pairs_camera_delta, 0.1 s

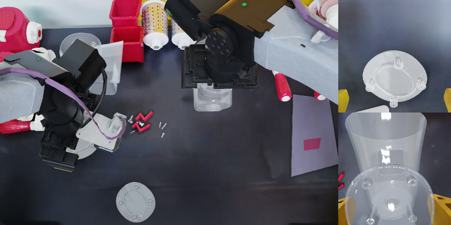R 84 -62 645, 2 14 99, 100 0 -2, 70. L -181 49 725, -1 40 92, -23 89 -39, 92. Camera 726, 0 -37 -93

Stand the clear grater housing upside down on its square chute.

R: position x=-4 y=+0 z=+7 rotation rx=+1.0 ry=-1.1 rz=+0.4 grip=-12 | L: position x=-3 y=+5 z=+14 rotation rx=+0.5 ry=+0.5 rz=+0.1 grip=+1
